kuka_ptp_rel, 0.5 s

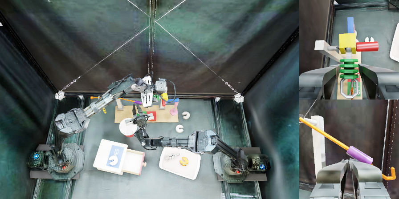R joints -9 39 -8 -112 75 127, 278 82 215, 94 28 18, 29 -96 1, 0. L joints 33 24 -37 -12 72 32, 280 -31 287, 11 -54 -83, -99 -4 -11, 30. Camera -210 14 1242, 45 -1 -89, 1 -100 2

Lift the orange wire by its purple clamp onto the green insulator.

R: PTP_REL {A1 -0.34, A2 -6.05, A3 3.69, A4 0.41, A5 -1.15, A6 -2.10}
L: GRIP(16.3)
